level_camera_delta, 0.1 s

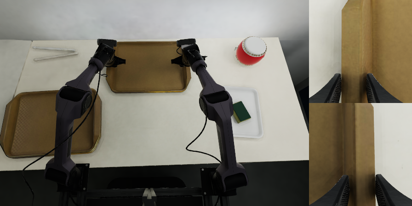R 193 897 577, 12 92 37, 99 -14 3, 29. L -211 897 566, -14 92 36, 99 14 3, 30. Camera 942, 2 93 36, 100 -2 0

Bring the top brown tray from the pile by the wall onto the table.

R501489500500500500471 L500489500500500500471
